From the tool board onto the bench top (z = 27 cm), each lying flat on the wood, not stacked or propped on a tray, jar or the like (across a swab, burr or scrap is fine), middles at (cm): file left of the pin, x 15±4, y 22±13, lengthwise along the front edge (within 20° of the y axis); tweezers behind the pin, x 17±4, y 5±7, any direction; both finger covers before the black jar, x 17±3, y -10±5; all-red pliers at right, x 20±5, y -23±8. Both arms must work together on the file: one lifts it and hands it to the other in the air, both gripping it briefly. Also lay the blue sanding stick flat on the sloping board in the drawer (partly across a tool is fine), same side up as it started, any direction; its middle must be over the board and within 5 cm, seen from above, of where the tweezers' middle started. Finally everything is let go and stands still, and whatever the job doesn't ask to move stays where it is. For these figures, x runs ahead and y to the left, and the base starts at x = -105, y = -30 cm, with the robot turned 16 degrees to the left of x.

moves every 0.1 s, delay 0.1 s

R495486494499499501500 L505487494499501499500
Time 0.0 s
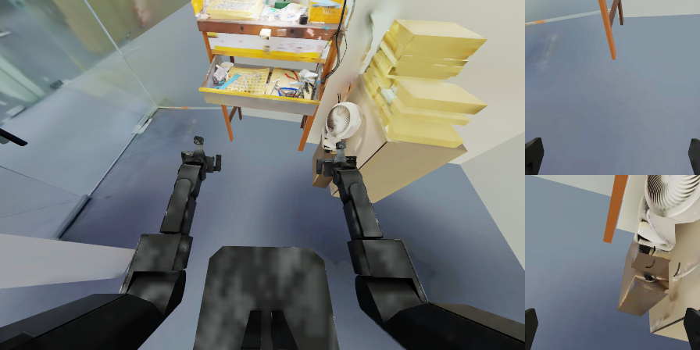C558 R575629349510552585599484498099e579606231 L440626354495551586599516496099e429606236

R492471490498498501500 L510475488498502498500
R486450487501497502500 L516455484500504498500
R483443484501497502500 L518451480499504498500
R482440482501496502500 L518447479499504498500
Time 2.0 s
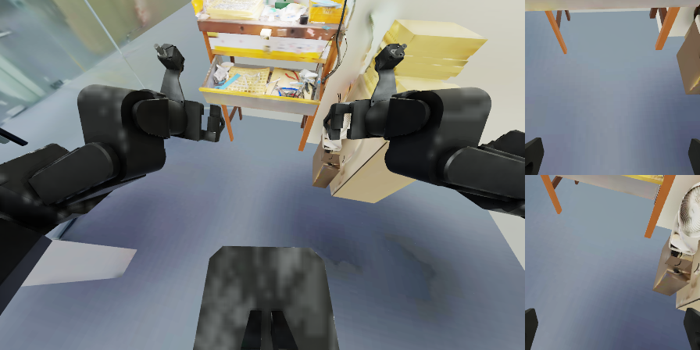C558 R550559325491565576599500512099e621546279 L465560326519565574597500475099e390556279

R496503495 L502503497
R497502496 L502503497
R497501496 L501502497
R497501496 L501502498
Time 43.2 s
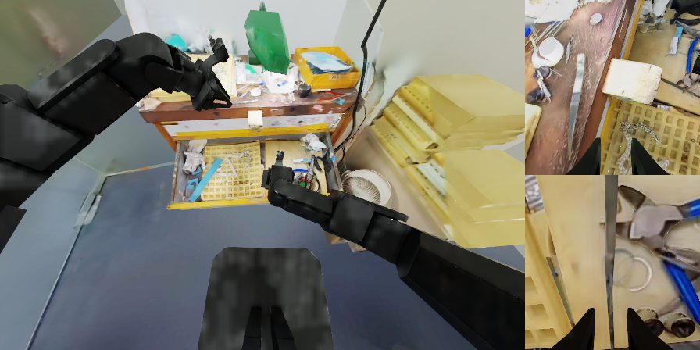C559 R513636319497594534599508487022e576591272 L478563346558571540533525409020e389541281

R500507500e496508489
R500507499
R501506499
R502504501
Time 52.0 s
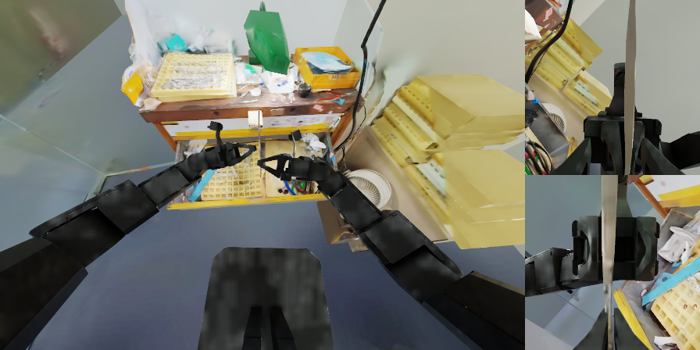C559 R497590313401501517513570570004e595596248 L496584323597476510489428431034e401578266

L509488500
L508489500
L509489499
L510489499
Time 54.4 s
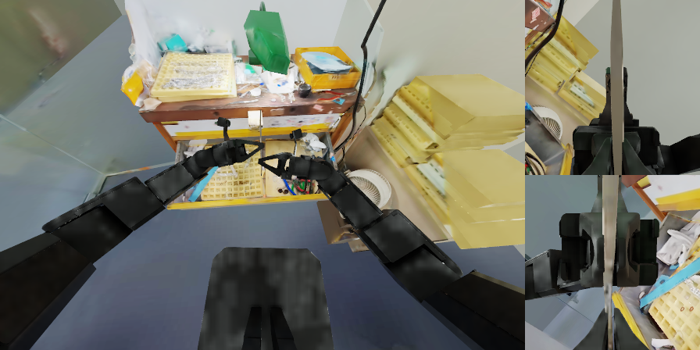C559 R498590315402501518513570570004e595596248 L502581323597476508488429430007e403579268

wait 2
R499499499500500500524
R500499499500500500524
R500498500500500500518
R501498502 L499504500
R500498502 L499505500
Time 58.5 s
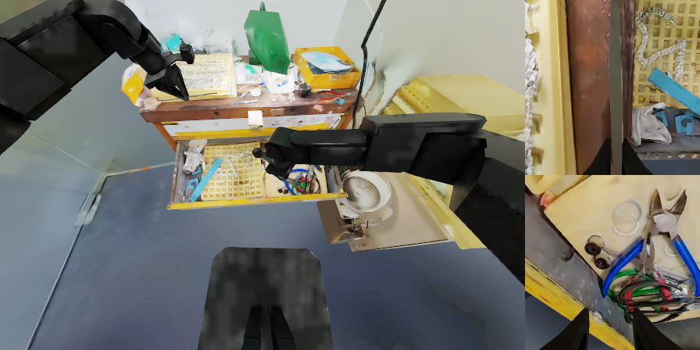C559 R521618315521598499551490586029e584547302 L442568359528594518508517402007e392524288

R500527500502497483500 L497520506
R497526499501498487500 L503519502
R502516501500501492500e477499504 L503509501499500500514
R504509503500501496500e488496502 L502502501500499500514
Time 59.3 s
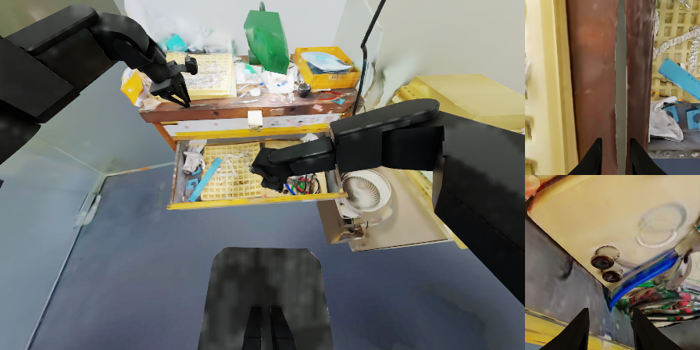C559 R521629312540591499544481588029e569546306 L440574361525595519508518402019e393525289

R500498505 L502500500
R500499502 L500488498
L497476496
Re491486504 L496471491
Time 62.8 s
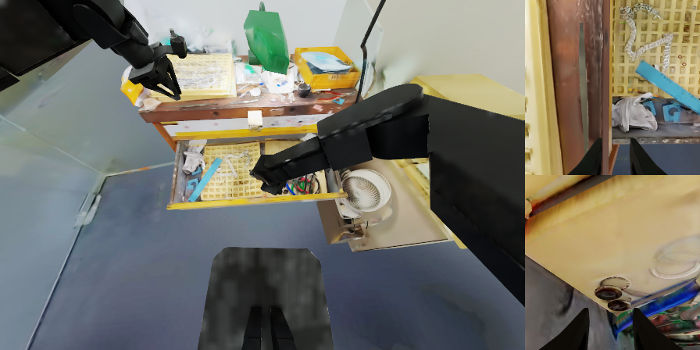C559 R521637312541591500545480587029e559542308 L442561350525595519508518402019e386513281

R501508502e504512496
R501507500499503500500
R501505503
R501505502
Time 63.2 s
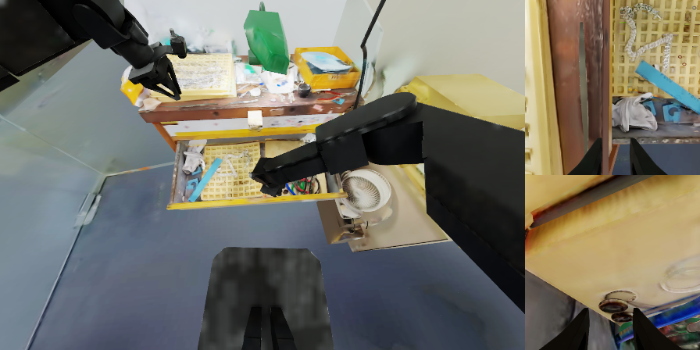C559 R521640312541591501544480588029e559545307 L442561350525595519508518402019e386513281

R502504502
R502503502
R502503502
R502503502
R502503502
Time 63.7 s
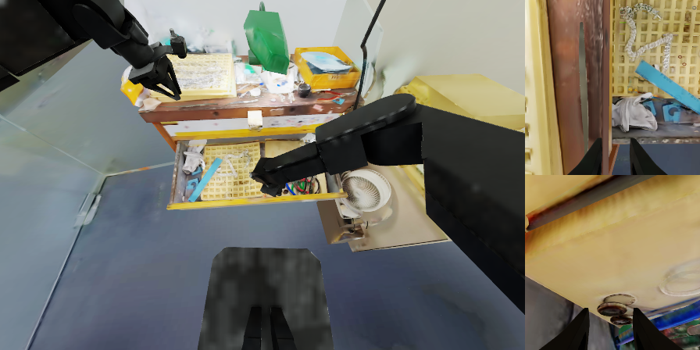C559 R521640312541591500544480587029e559545307 L442561350525595519508518402019e386513281

hold
hold
hold
R499500500501500501484
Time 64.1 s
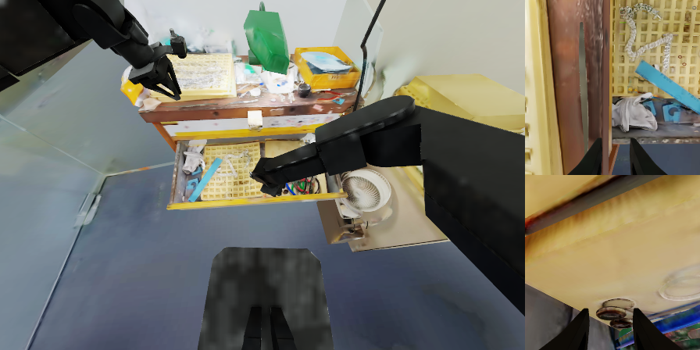C559 R521641312541591500545480587029e559546307 L442561350525595519508518402019e386513281

R499501501501500501484
R499496500500500500490
R500491500
R500478502
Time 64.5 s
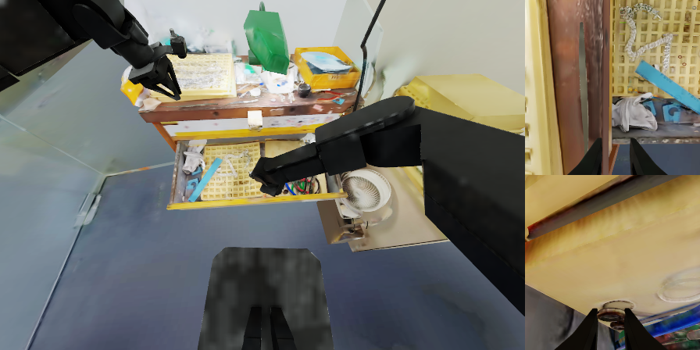C559 R520640313541591500545480587017e560545307 L442561350525595519508518402019e386513281

R500466505
R498453508501499501506
R499447511
R499465506
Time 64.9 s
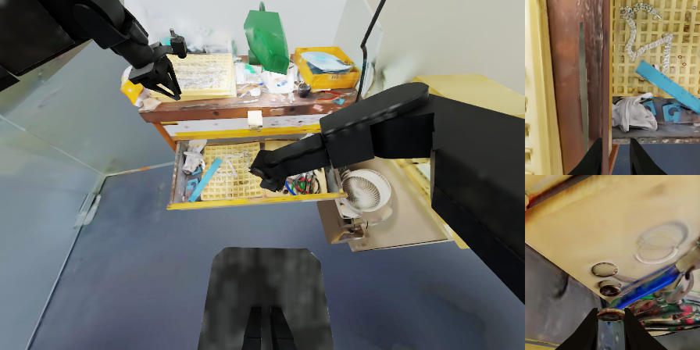C559 R521630314542591500545479587017e561540308 L442561350525595519508518402019e386513281

R499483501
R501493498
R501495497
R501495498
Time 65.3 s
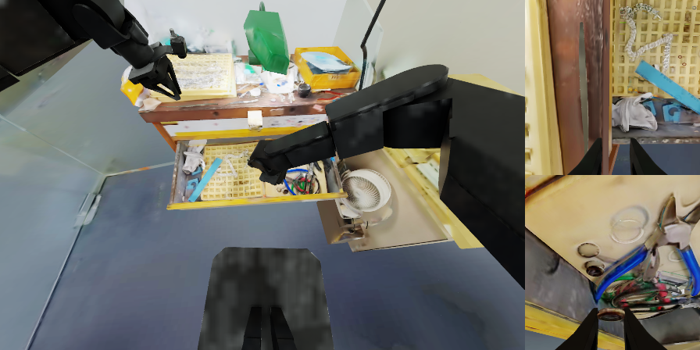C559 R520625316541591502545478587017e563535309 L442561350525595519508518402019e386513281

R501495498
R501495499
R501496500
R501497500
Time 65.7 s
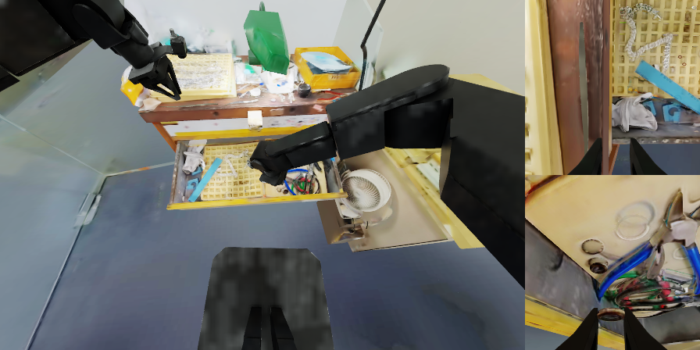C559 R520624315541591501544479587017e563535309 L442561350525595519508518402019e386513281

R500498501
R500498501
R500498501
R500498501
R500498501
R500498501
R500498501
R500498501
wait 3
R504491502501505503500 L502503496501498499500
R508483504502510506500 L505507493501495498500
R512474506503513508500 L507513486501494498500
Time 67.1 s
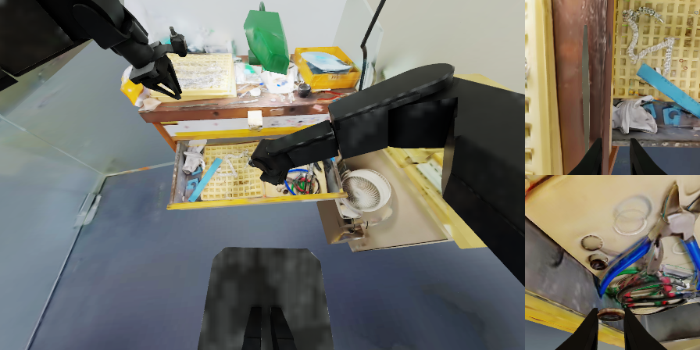C559 R521622315539592499549480584017e565533309 L443561350526594521511519402019e385513280

R512471505503514508500e525473499 L511519483501494497500
R510471504503513509500e523470498 L513519480502494497500
R512469508505512507500 L514518480502493496500
R516473504503514508500 L514518479502493496500
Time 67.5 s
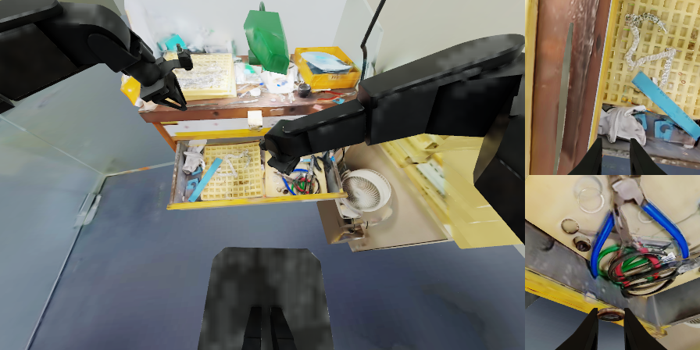C559 R526611318528596497569482571017e577525308 L446567345527593527525520405019e381517276

R513473503503514509500 L513519479502493497500
R511472504503514509500e527480491 L512519479502493496500
R509469507504514509500e524477491 L511519479502493496500
R509465513505514508500 L508520480502493496500
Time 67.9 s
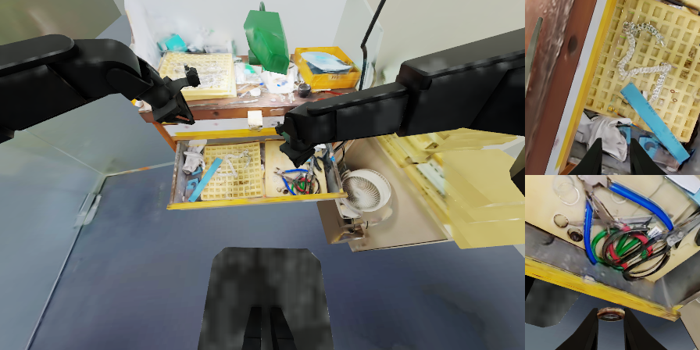C559 R532601320515599495585490552017e589519304 L449574339527590534539522411019e378522271

R508468513504514509500 L508520480502493496500
R506469516504514509500 L506520481501493496505
R503467518504514508500 L506519481501493496505
R500476515503509505500e507486495 L503514487501496498500
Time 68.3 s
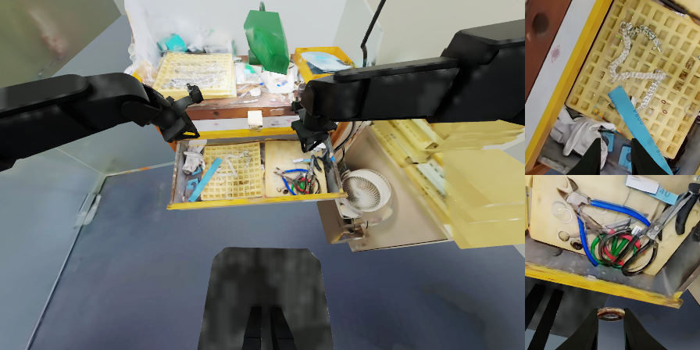C559 R536588325503600498594497533017e598514300 L451582333528587541552522417021e376526267

R498478518503508505500e503486497 L503514487500497498500
R500475523503510505500 L500515490501494498500
R500474526503512505500 L500517486500495498500
R500474532503512505500 L500518485500496498507
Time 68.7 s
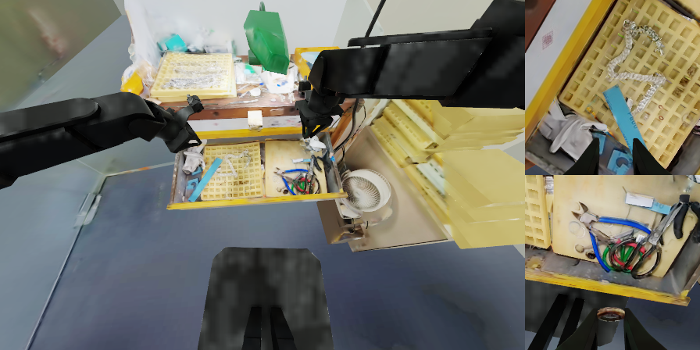C559 R534579330495600501597504522017e600510298 L451586330527585546559522423022e375529265

R498476533502510505500 L498518487500495498507
R497476536503511504500 L498521486499495498505
R494481538502508503500 L497520487500495498506
R489487539501505502500 L496521486500494497505
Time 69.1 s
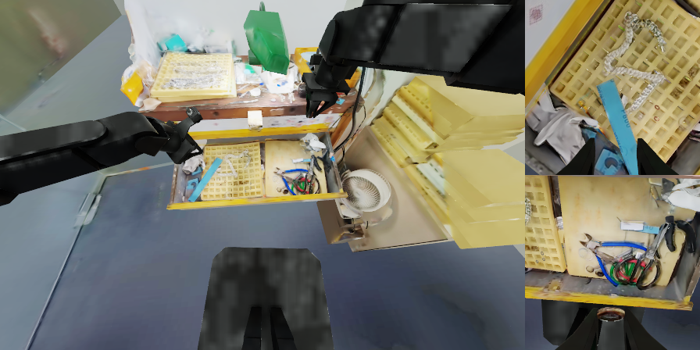C559 R536570342490599506599510509017e600507298 L450592327526583550566522428029e374532262

R489491540501505502500 L494521486500494498500e498512489
R491494542501504501500e472489511 L493522486500494498506
R492496543501503500500e469489511 L495520489501494497506
R495498542502503497500 L493516491501494498500
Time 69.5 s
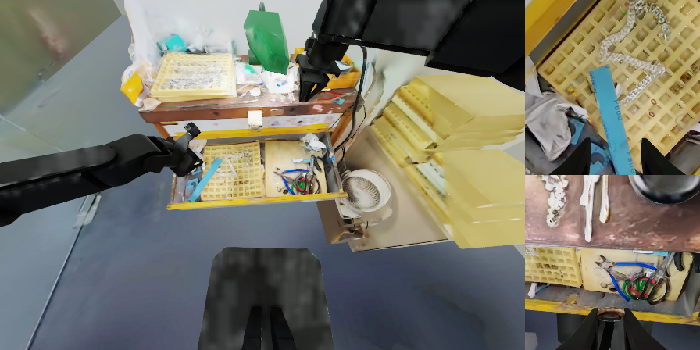C559 R531566355485599506599514506017e592505302 L447600323525581553574520435035e373536259

R498513530500503498500 L491521488501493497506
R501524520500503498500 L490526486501492497506
R503526510499502498500 L489531484500491497508
R501527502498501498500 L489533486500492497506
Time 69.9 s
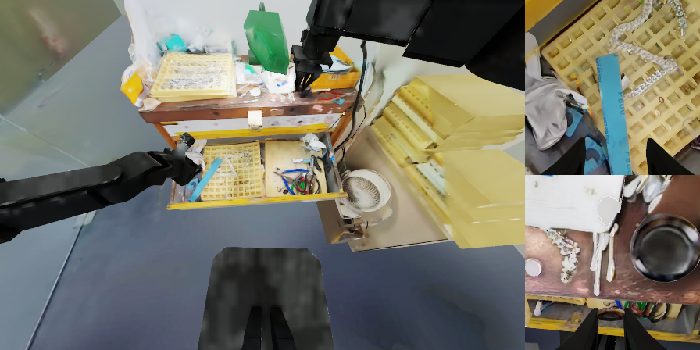C559 R530567365485599508599514505017e585504304 L444607321522577559582518445042e373539256

R500516501500500498514 L491535491499493498506
R499509502500500498507e492497502 L492537497499494499500
R501497491e501488498 L497535503499496499500
R505487480 L505535505
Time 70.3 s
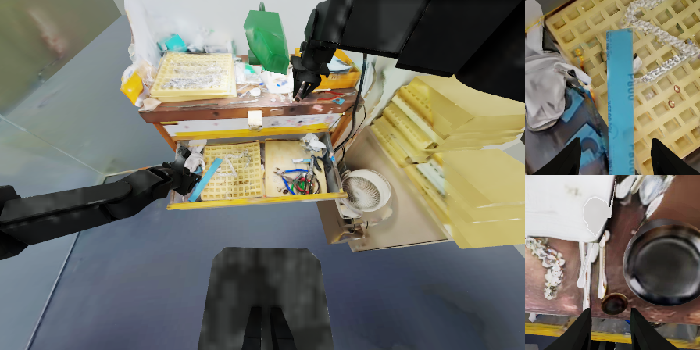C559 R531572365486599507599514503025e586506305 L439617319519575563587517453048e373544255

R503483470502498499500 L505526506
R508493464 L503520503
R507501459 L503516502e506514500
R501503471499497499500 L506514500e505513500
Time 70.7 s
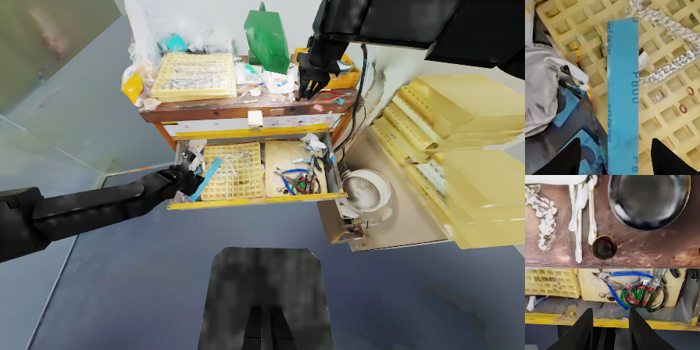C559 R534567355488599509599512502024e592502301 L439624321518576563587517454048e376548257

R498507471499496500500 L506509501
R500512468 L505503502
R502515460 L504503502
R501514471e512518497 L504503502
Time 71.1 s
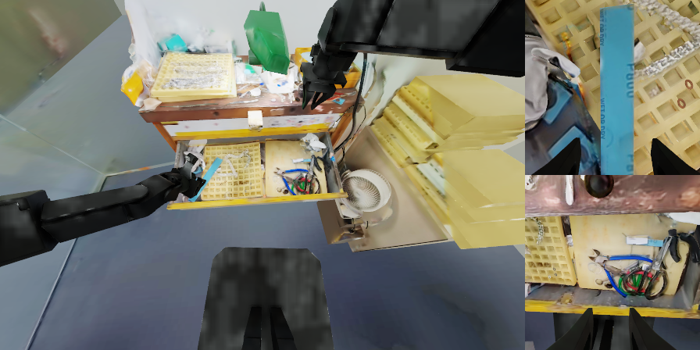C559 R535569344488599509599512503024e598504299 L439627321519576562587516454048e376550256

R496519474498497500500e507523500 L504503502
R495524475 L504502500
R496530468 L503501499
R498521477
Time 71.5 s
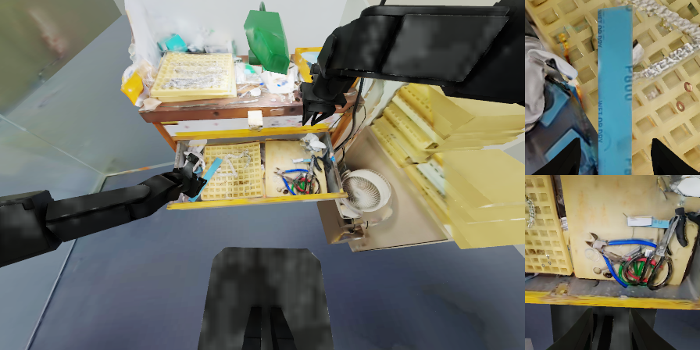C559 R534576335488599509599512503024e602511298 L440628321519576562587516454048e377551257

R496521480497496498500
R495526481497495497500
R493535475495494496500
R496531478494495496500
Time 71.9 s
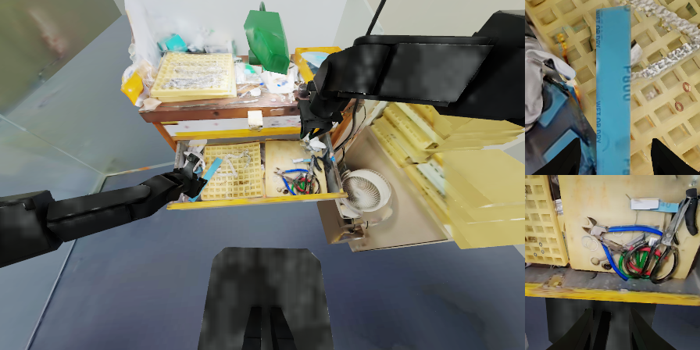C559 R533583328489599505599511506024e602516298 L440628321519576562587516454048e377551257

R492529482494492494493
R490532485493489493493
R491532486493490493500
R494532492493492491500
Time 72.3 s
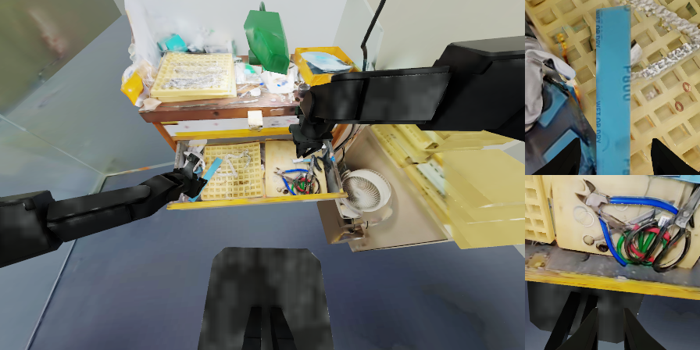C559 R530594320495600495598506517016e597520301 L440628321519576562587516454048e377551257

R494538491490490490500
R495530494494493492500
R495530495494493492493
R495534493492490491493
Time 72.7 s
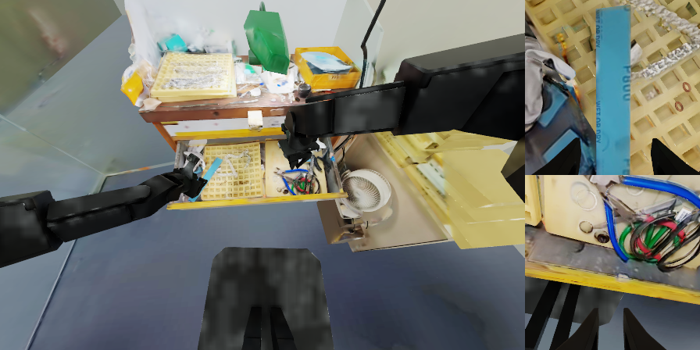C559 R527604316505599485596500529015e587522305 L440628321519576562587516454048e377551257

R497530496494493492500e474515507
R496530494496495494500e479520504
R498531495496497496500
R500533496497497495500
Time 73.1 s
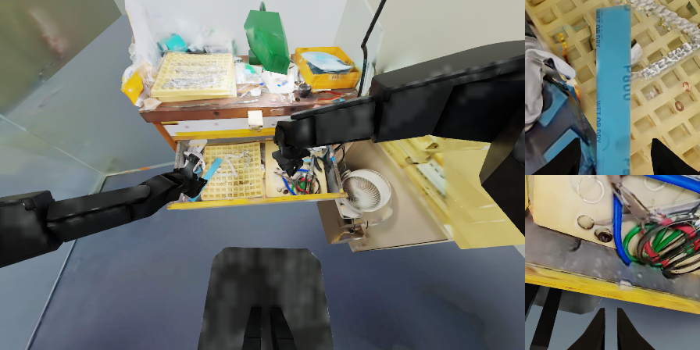C559 R526613314513597478592496539008e580527307 L440628321519576562587516454048e377551257

R497528495497496495500
R498518496498497496500
R500516499
R501516499
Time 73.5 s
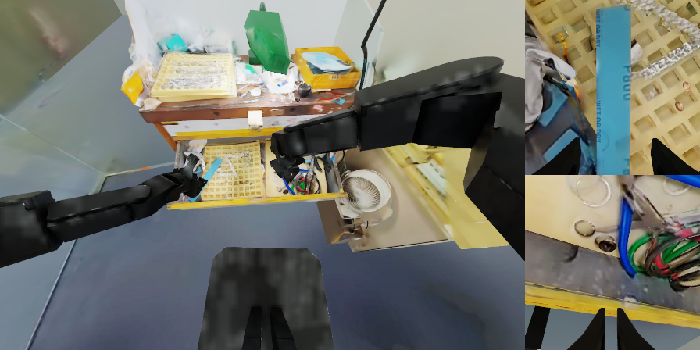C559 R525621313517595475591494542008e575531308 L440628321519576562587516454048e377551257

R501518497
R500516497
R499514499
R499513499
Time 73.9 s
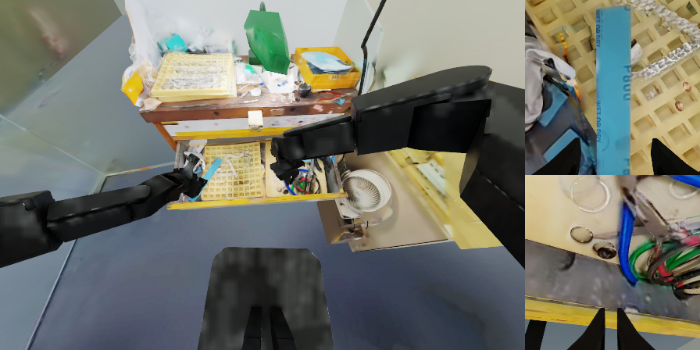C559 R526625312518595475591494542008e575534308 L440628321519576562587516454048e377551257

R499514498
R500513498
R500510498
R500507499
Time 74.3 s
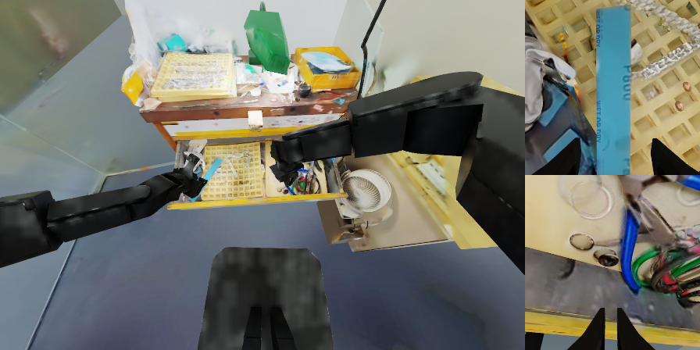C559 R526627312518595474591494542008e574536307 L440628321519576562587516454048e377551257

R499506499
R499506499
R499506499
R500504499
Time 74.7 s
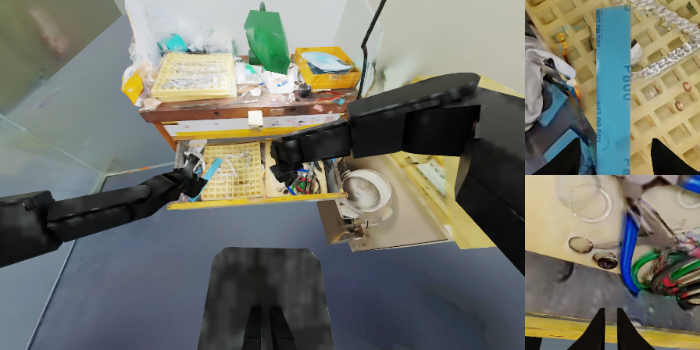C559 R525628312518595475590494542008e574536307 L440628321519576562587516454048e377551257

R501502500
hold
hold
hold
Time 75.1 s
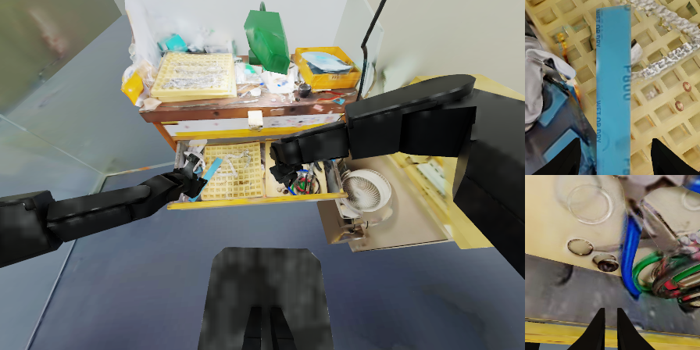C559 R526629312519595475590493542008e573537307 L440628321519576562587516454048e377551257

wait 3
R500508498
R500515498
R501517496
R502513498
R501506501e503509497
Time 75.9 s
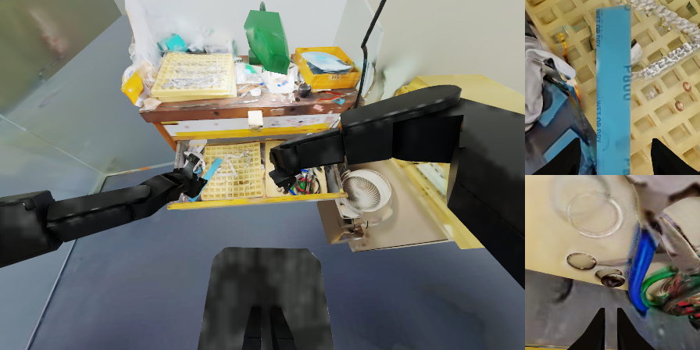C559 R525635311519595475590493543008e572541307 L440628321519576562587516454048e377551257

R501505500e503509497
R498506497
R500504500
R499503503
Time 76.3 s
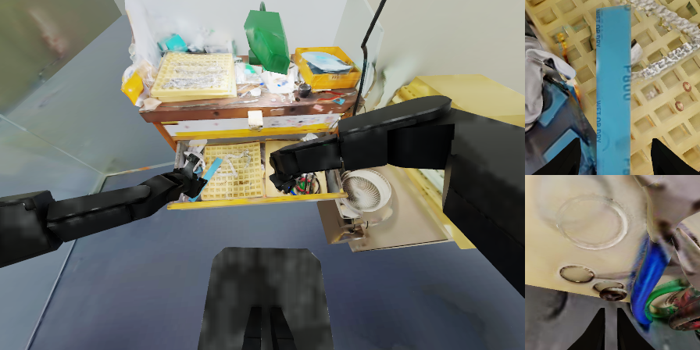C559 R526638310521595475590492544008e572544306 L440628321519576562587516454048e377551257

R499503502
R498502501
R497501501
R497501501
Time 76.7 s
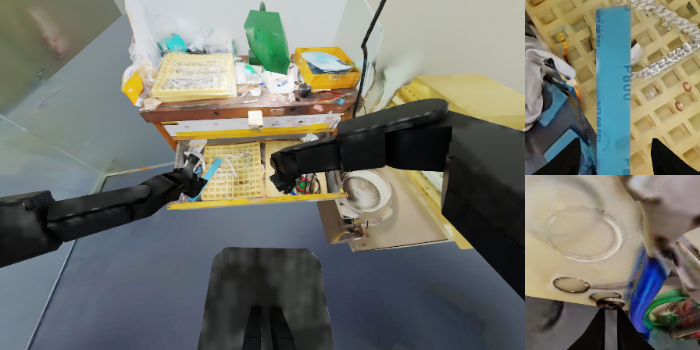C559 R527640310520595475590492543008e572546306 L440628321519576562587516454048e377551257

R498500500
R498500500
R498500500
R498500500500501501526
R498500500500501501526
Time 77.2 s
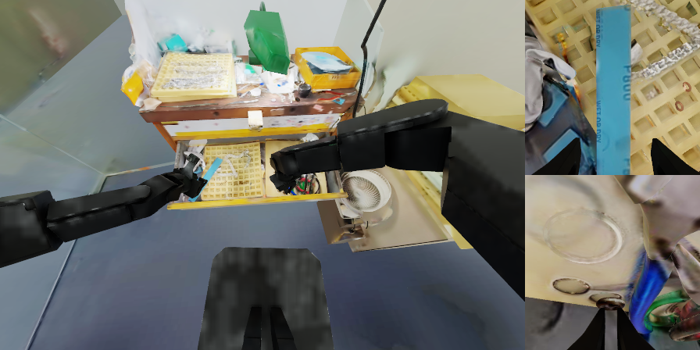C559 R526640310520595474590493543012e572546305 L440628321519576562587516454048e377551257

R500500501501501501517
R503499504
R503499504
R503499504
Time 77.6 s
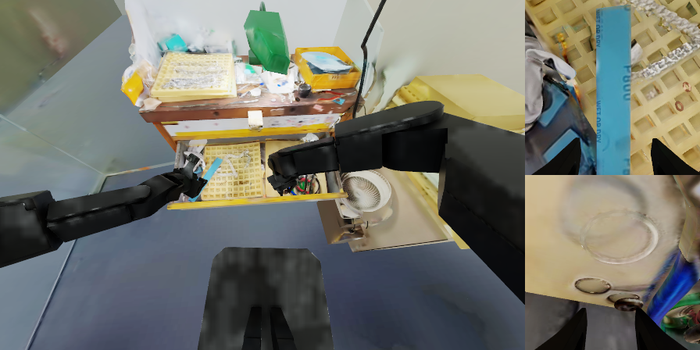C559 R524640309519595474590494544032e571546305 L440628321519576562587516454048e377551257

R503499504
R503499504
R503499504
R503499504
R503499504
R503499504
R503499504
R503499504
R503499504
R503499504
R503499504
R503499504
R503499504
R503499504
R506498505
R509498506
R511497508
R511497508
R511497508
R510498507
R510497507
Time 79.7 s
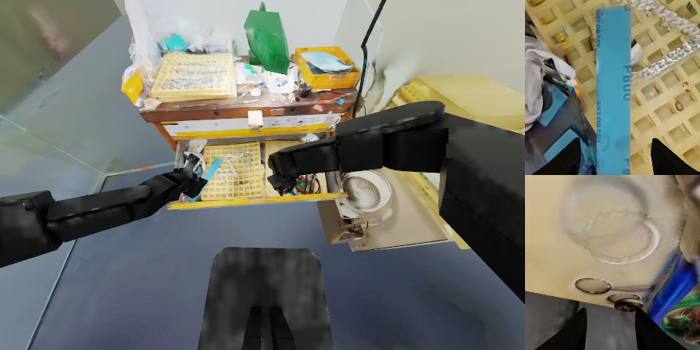C559 R524640309518595474589495545032e571546305 L440628321519576562587516454048e377551257

R510497507
R510497508
R510497507
R510497507
R510498507
R510497507
R510497507
R510497507
R510497507
R507498506501502499487
R504498504501502499487
R501499502501501499492
R497499499
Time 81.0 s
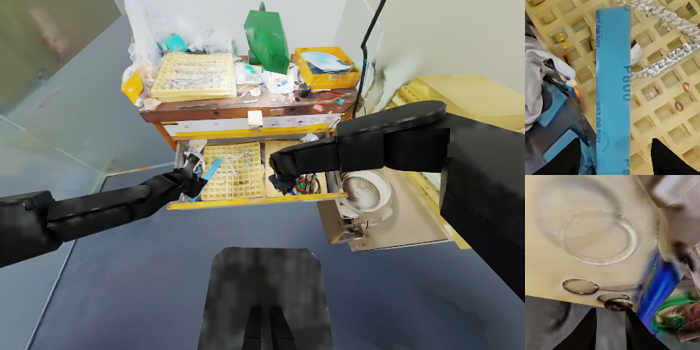C559 R525640310519595474590494543019e572546305 L440628321519576562587516454048e377551257

R496500499
R496501499
R497503500e501506498
R498503500e501506498
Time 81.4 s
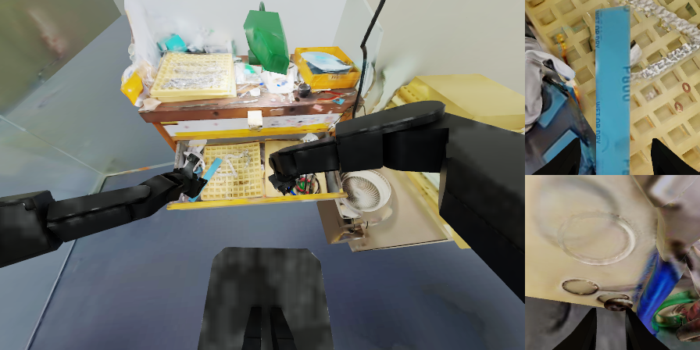C559 R525640310520595475590492543019e571546305 L440628321519576562587516454048e377551257

R498503499
R499503499
R499503499
R499503499
R499503499
R499503499
R499503499
R499503499
R499503499
R499503499
R499503499
R499503499
R496502499
R493501500
R490501500
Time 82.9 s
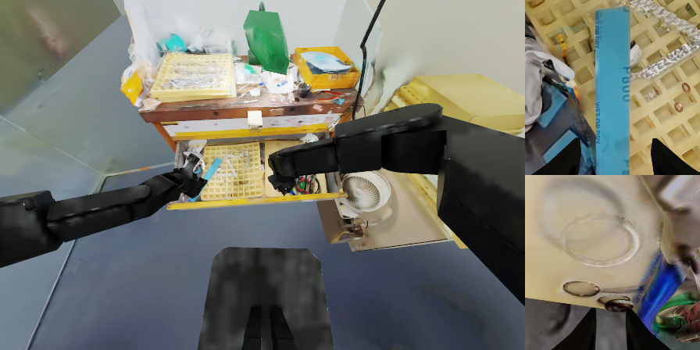C559 R525640310521594475590492543020e571547305 L440628321519576562587516454048e377551257

R488501501
R487501501
R485500501
R482500501501500503500
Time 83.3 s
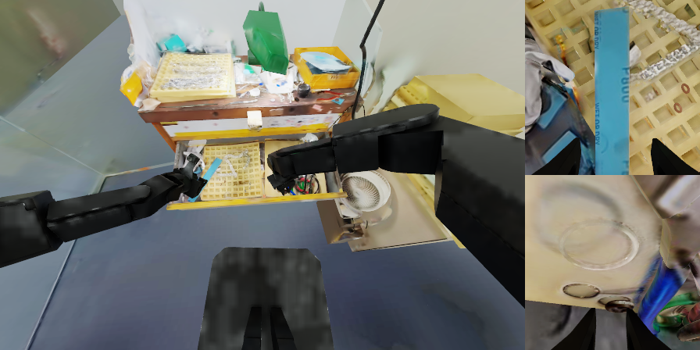C559 R525640310522594473590491542020e570548305 L440628321519576562587516454048e377551257

R481500501501499503500
R482500501501499503500
R483500501502499504500
R484500501502499504500
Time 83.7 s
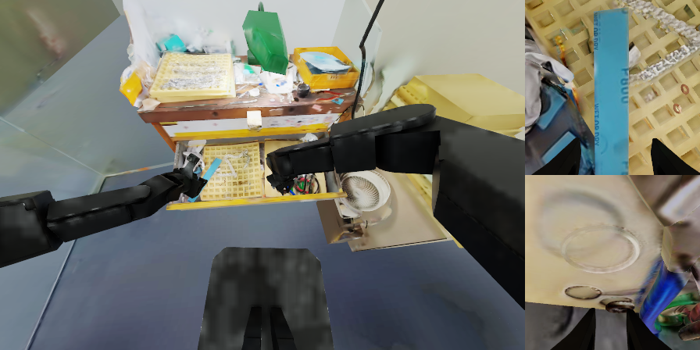C559 R524640310522594473591490541021e569548305 L440628321519576562587516454048e377551257

R484499501502499504500
R484499500501498504500
R484499501501498504500
R484499501502498504500
R484499501502499504500
R484499500501499504500
